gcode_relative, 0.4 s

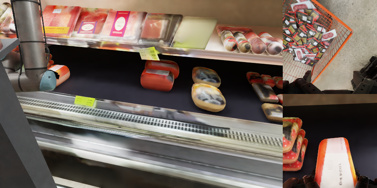R 41 -784 50, -32 -67 -67, -90 43 0, 70. L 379 312 796, 47 1 -88, 0 100 2, 87. Camera -295 124 508, -12 -82 -55, -99 14 0

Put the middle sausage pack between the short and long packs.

T1 G91 G1 X2.2 Y14.2 Z19.7 A0.0 B0.0 C0.0 S29.8
